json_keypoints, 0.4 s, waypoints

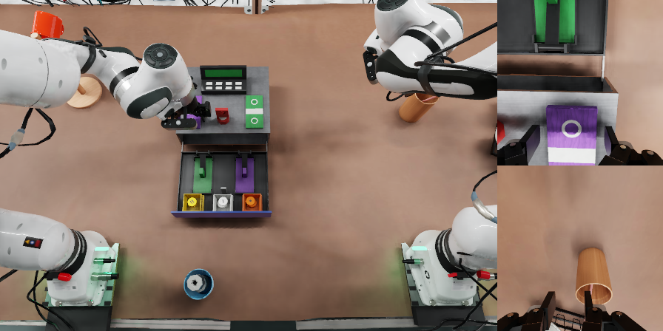R 451 -434 222, -2 -46 -89, 100 4 -4, 36. L 409 211 117, 10 -1 -100, -1 100 -1, 74. Camera -99 22 1033, 36 1 -93, 0 -100 -1
{"right": {"points": [453.5, -379.0, 328.8, 423.6, -435.4, 223.5, 479.2, -433.0, 221.1]}, "left": {"points": [397.7, 211.8, 236.4, 409.1, 258.3, 116.7, 409.8, 163.8, 117.4]}}

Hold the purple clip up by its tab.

{"right": {"points": [372.1, -241.2, 296.4, 371.0, -302.7, 189.7, 420.0, -276.0, 188.4]}, "left": {"points": [397.4, 212.1, 239.1, 409.3, 258.7, 119.5, 409.9, 164.6, 119.9]}}
